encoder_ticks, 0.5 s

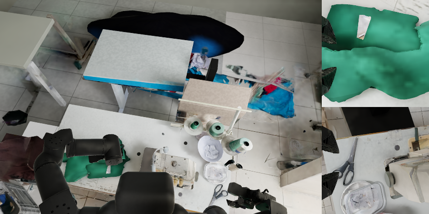R joints 60 -31 -38 -130 20 11 73, 138 -401 214, 11 29 -95, 94 -35 0, 36. L joints -73 40 -114 -102 -116 -67 -14, 351 250 89, 16 18 -97, 95 24 20, 44. Camera 31 -49 1401, 46 2 -89, 4 -100 0
2735,1697,1617,566,2272,2169,2875,36,1219,2499,747,885,730,1289,1883,44

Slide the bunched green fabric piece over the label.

2735,1697,1617,566,2272,2169,2875,36,1236,2481,734,924,706,1319,1895,44
